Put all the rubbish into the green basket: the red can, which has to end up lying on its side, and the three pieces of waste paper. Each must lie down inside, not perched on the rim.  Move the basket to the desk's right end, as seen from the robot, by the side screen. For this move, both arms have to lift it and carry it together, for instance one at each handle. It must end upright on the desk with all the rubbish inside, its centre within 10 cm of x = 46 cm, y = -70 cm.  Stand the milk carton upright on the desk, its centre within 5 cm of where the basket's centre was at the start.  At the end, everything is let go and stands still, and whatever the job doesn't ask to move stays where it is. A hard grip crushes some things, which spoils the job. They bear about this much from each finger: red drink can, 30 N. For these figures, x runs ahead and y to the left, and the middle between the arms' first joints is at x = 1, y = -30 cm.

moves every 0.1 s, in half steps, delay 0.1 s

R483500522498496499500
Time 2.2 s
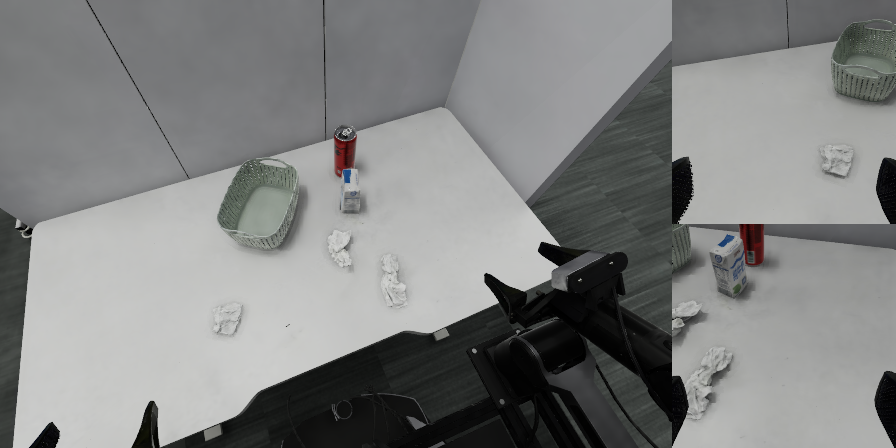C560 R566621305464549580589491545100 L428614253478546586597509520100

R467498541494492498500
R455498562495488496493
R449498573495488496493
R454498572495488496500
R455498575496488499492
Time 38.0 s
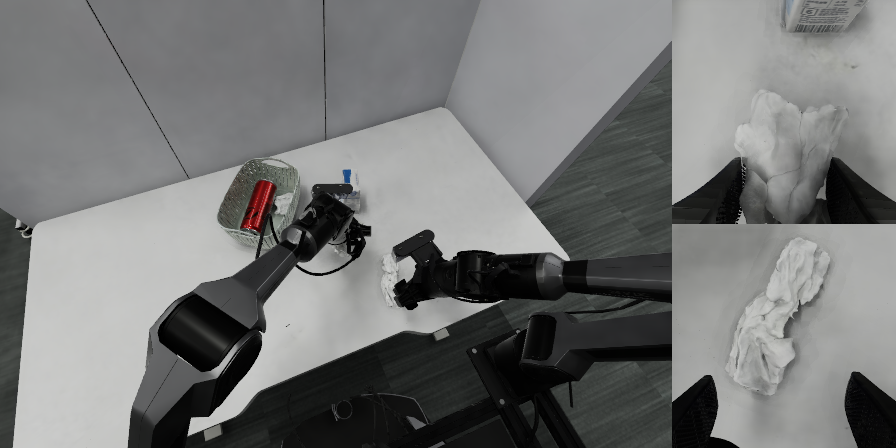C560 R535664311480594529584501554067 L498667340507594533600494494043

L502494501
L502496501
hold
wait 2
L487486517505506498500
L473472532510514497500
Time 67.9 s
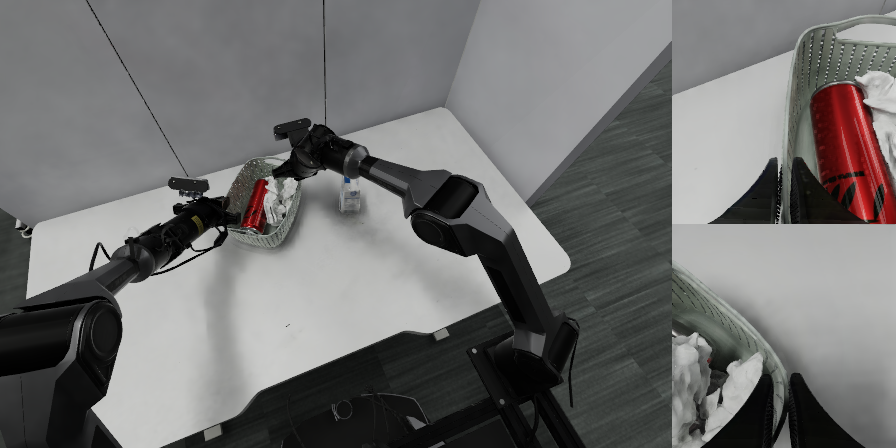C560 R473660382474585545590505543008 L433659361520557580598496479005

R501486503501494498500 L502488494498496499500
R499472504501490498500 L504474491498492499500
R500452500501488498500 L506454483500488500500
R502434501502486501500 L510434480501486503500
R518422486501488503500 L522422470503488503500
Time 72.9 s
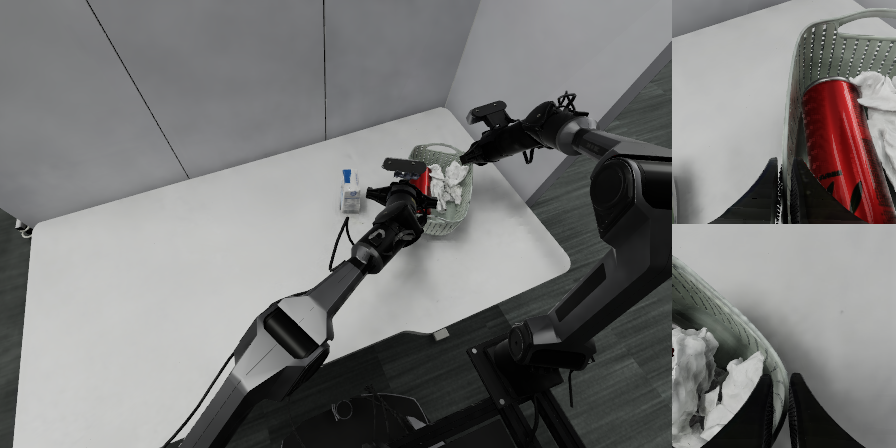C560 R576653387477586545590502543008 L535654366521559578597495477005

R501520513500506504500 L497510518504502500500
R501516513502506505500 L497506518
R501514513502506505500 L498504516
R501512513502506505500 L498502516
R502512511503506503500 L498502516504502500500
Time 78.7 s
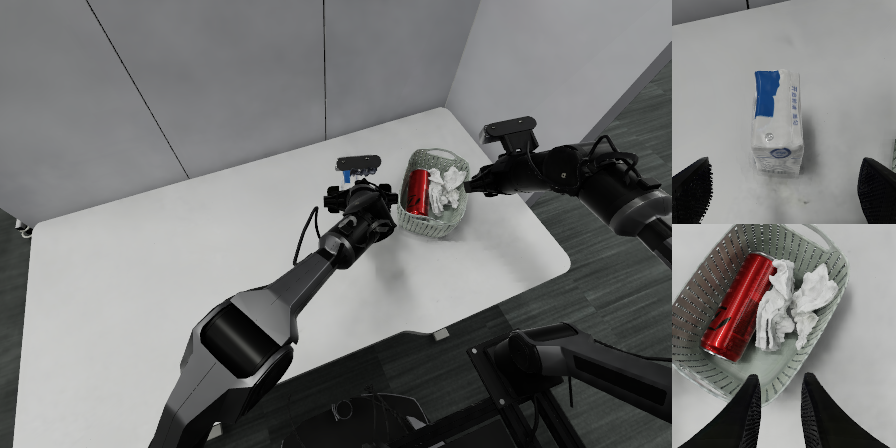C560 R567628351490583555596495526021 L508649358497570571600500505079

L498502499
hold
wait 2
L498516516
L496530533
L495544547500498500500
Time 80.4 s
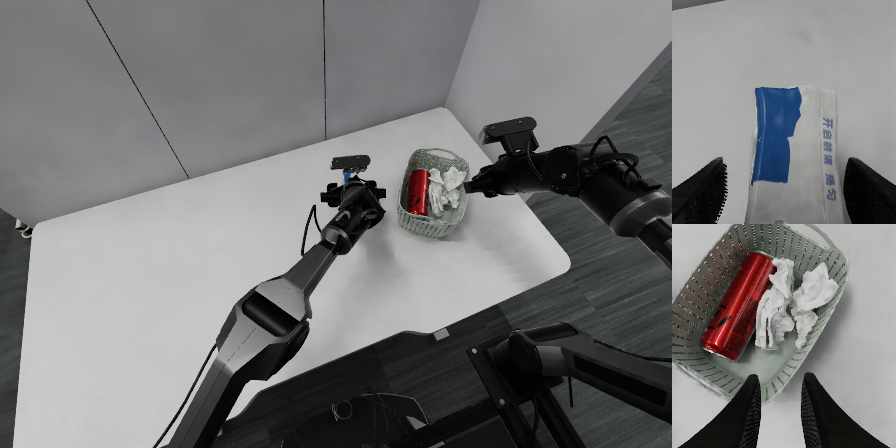C560 R567628351490583555596495526021 L505665372494571570600501508061

L506492502501502498489
L504494501501500498489
L504498501500500500489
L502500501500500500489
L501500498500500500489
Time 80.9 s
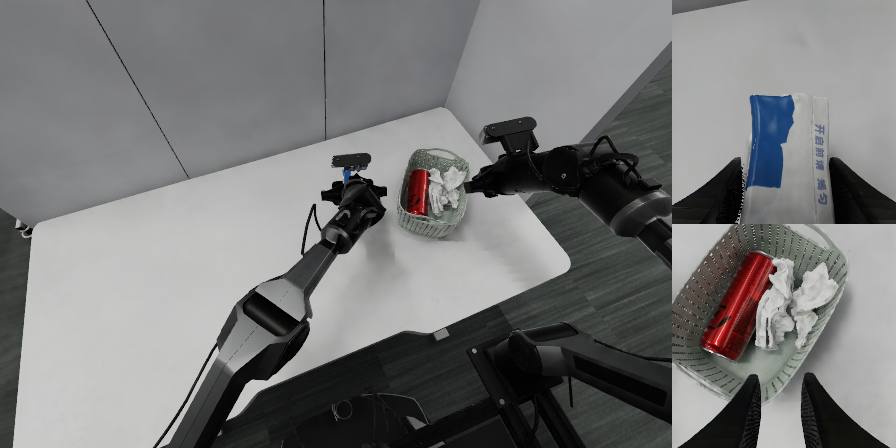C560 R567628351490583555596495526021 L506664373494571570600500508043

L501500498500500500489
L503500499500500500494
L501500498500502500494
L501482498500502500494
L501464498500500500505
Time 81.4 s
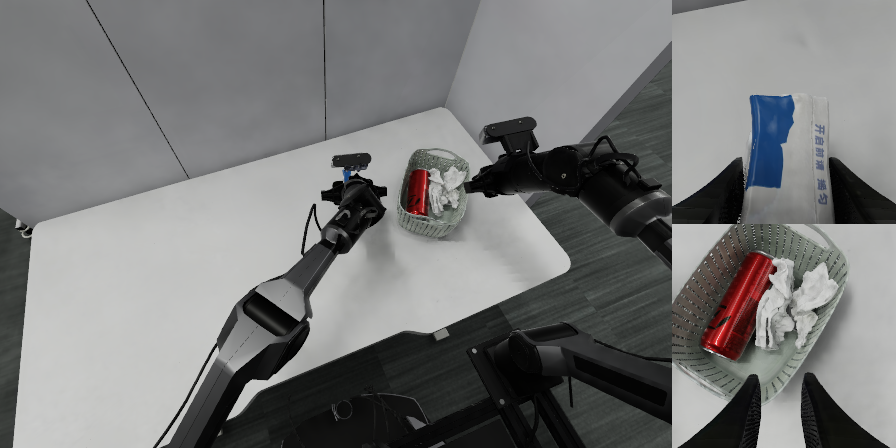C560 R567628351490583555596495526021 L506664373495571570600500508042

L501434498
L500404500
L505412504
L507432505508502497500
L507458503505502498500
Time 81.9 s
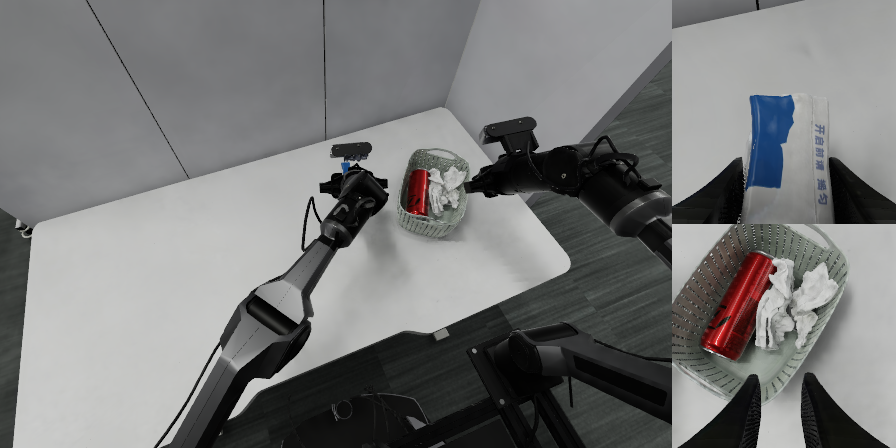C560 R567628351490583555596495526021 L505656372493573568600502509042

L507474503505502498500
L509472504505502498500
L509468505508502497500
L509468505508502497500
L505478504505502498500
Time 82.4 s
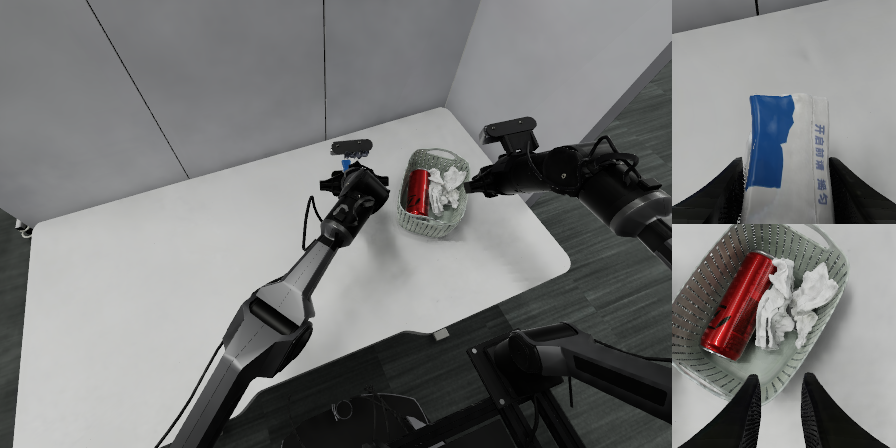C560 R567628351490583555596495526021 L505655372493573568600501509042

L503484503
L501486503
L501490503
L501496503
L500504500
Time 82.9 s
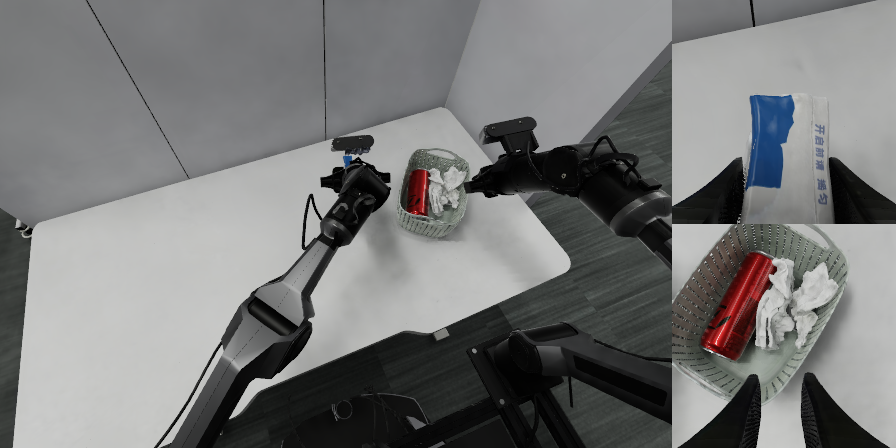C560 R567628351490583555596495526021 L506652372495572570600500508042

L498508499
L498508499
L498504499
hold
L499494502
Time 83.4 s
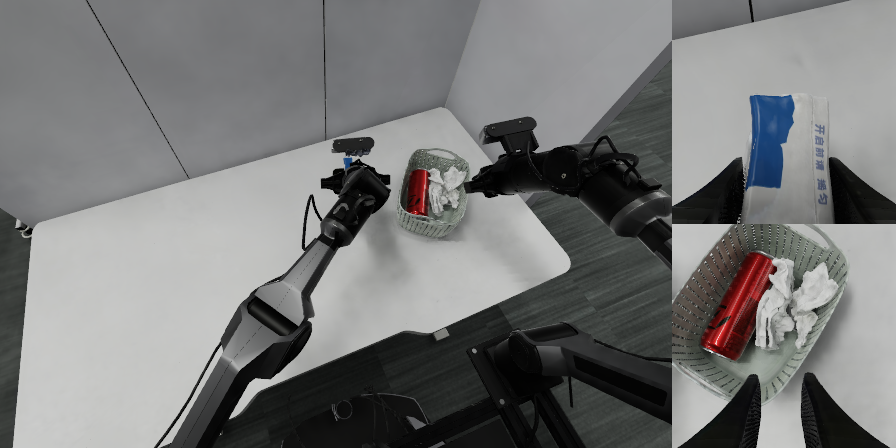C560 R567628351490583555596495526021 L506653372494572569600501507042

L499496502
hold
hold
hold
hold
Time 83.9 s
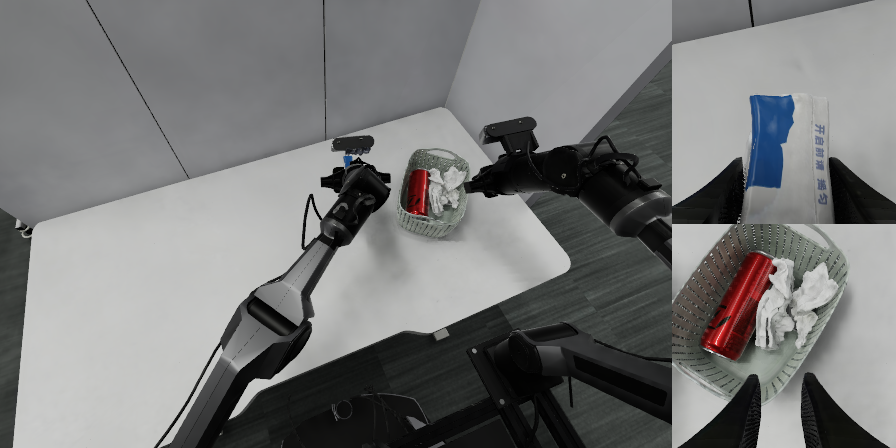C560 R567628351490583555596495526021 L506652372495571570600500507042

L498504499
L498506499
L498506499
hold
hold
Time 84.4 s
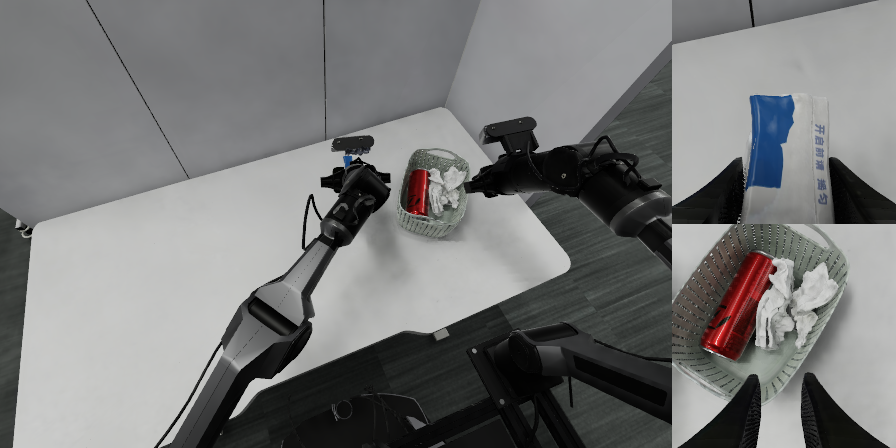C560 R567628351490583555596495526021 L506652372495571570600500508042

hold
hold
L474498501498494499500
L445498503497490501500
L422496503497486501500
L406492505502484501500
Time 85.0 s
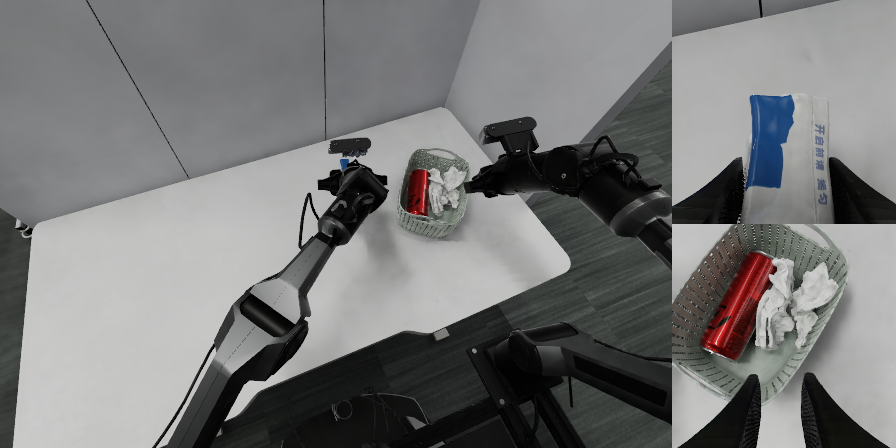C560 R567628351490583555596495526021 L503653371492573568600502510042

L408490506503484499500
L411492498503484499500
L412496495503486499500
L412498488503486499500
L439498492503490499500
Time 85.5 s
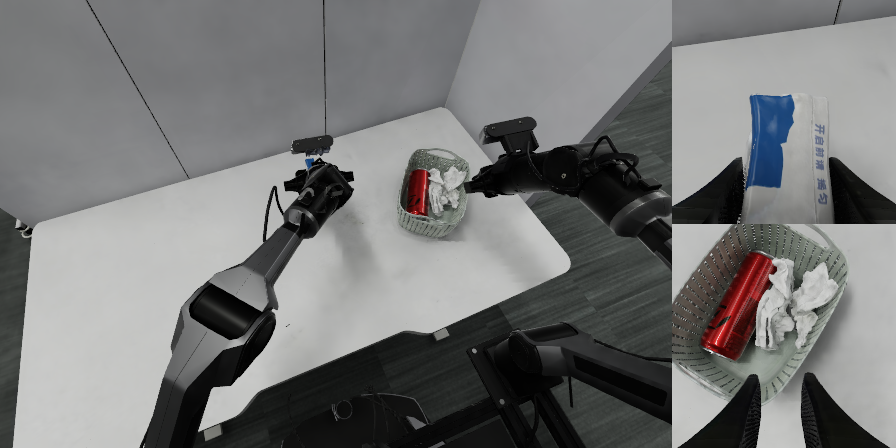C560 R567628351490583555596495526021 L483652371484573566598503521042

L437498491503492499500
L428498488503490499500
L416500483503490499500
L436500489503490499500
L434506488503490499500
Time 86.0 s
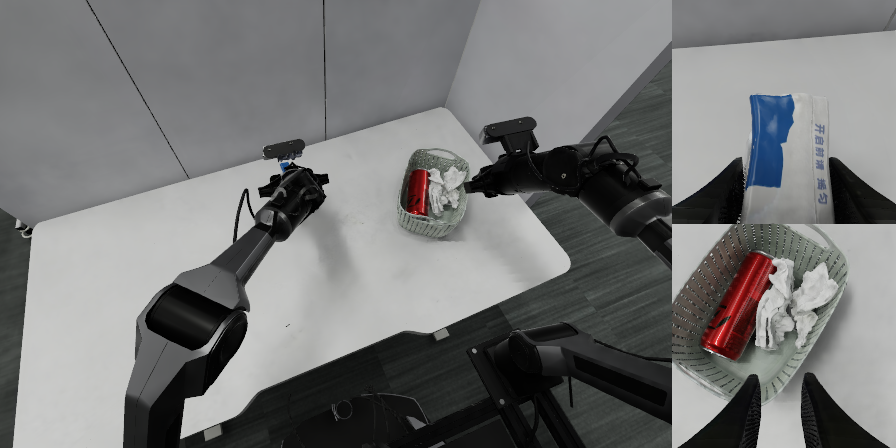C560 R567628351490583555596495526021 L469652368480573566596502528042

L429510484503490499500
L426514481503490499500
L439512486503492499500
L455522489501492498500
L473532492501494498500
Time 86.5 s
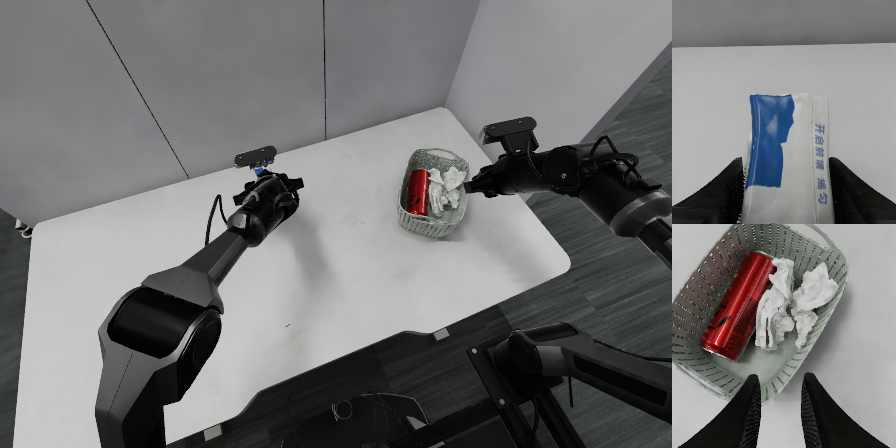C560 R567628351490583555596495526021 L456654366476571566594501534042

L484536492501494498500
L486538492
L486538492
L486536491
L486534491496496500500
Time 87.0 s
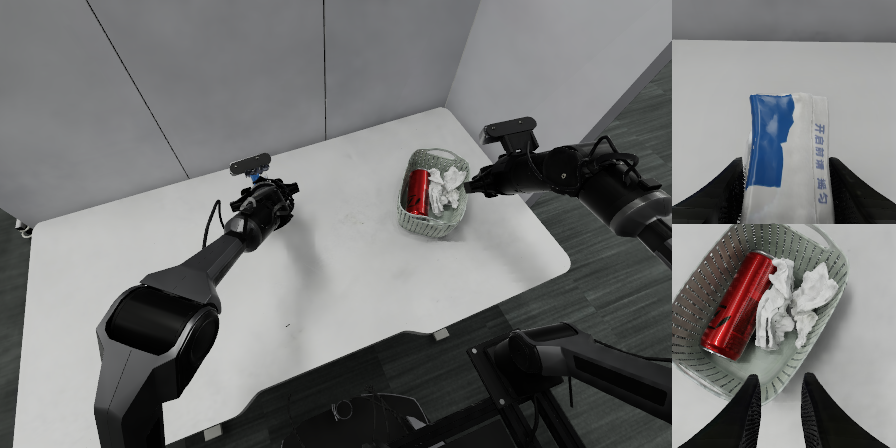C560 R567628351490583555596495526021 L454658366475570567593499536042

L484532492496494500500
L484532492496494500500
L484532492
L486526491497496501530
L488520491497498501530
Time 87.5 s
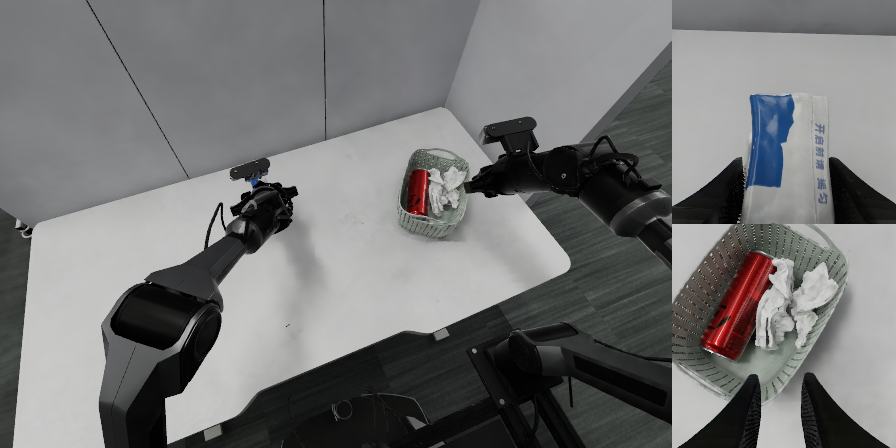C560 R567628351490583555596495526021 L453661366474570566593499537047

L491520490496498500518
L490524486493496502500
L489526485493496502500
L489526485493496502500
L490526486493496502500
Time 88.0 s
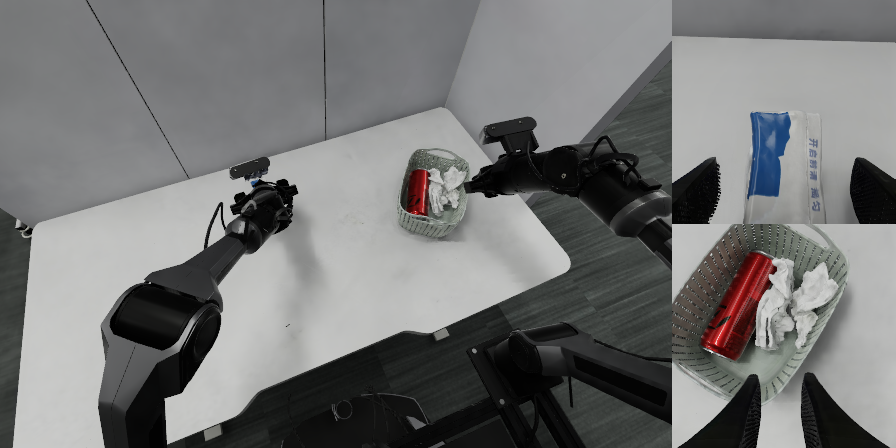C560 R567628351490583555596495526021 L453661366475569567593498537070

L491520490496498500500
L494514493
L497512497
L498506499
hold
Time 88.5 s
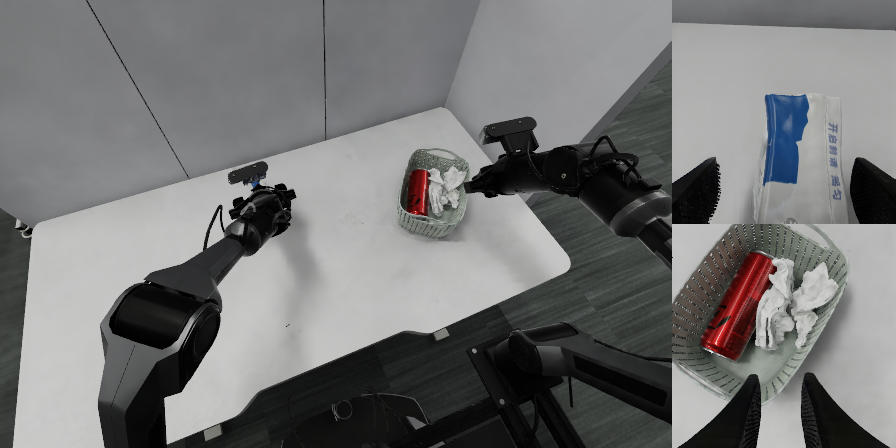C560 R567628351490583555596495526021 L452663365474571565592499538070

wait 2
L504474491500498500500
L505450481502496501500
L507412471504496501500
L512386462506496502500
L506372455503494503500
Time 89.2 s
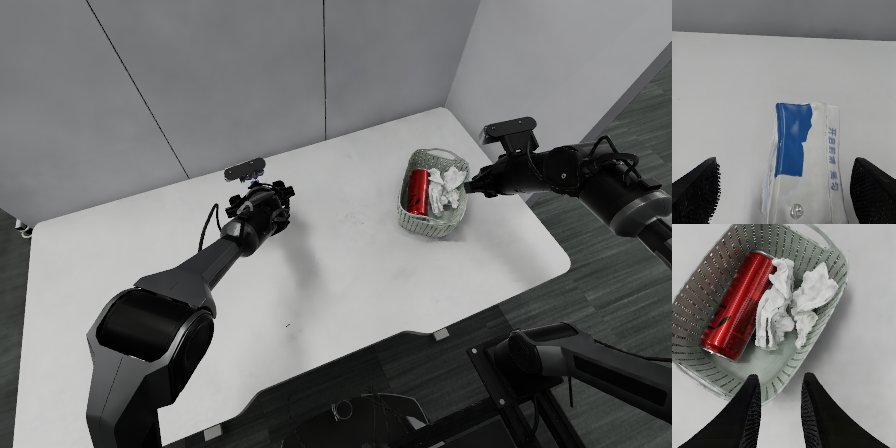C560 R567628351490583555596495526021 L452655362472570566592499540070

L496372449499490504500
L478410440491492501500
L469444441485494499500
L467470445484498496500
L469486452484498496500
